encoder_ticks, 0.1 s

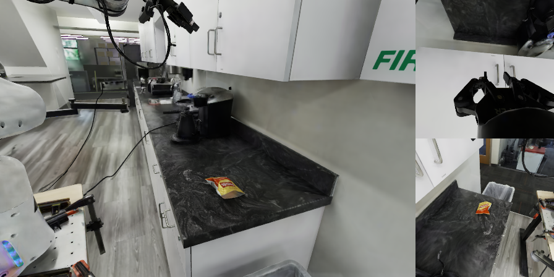R joints -54 -44 60 -116 29 145 8, 603 206 817, 79 -12 -60, 12 99 -3, 51. Camera 181 -557 707, 51 78 -36, 84 -54 2
1438,1551,2735,723,2376,3698,2137,51

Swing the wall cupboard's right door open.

1316,1470,2834,784,2443,3686,2203,52
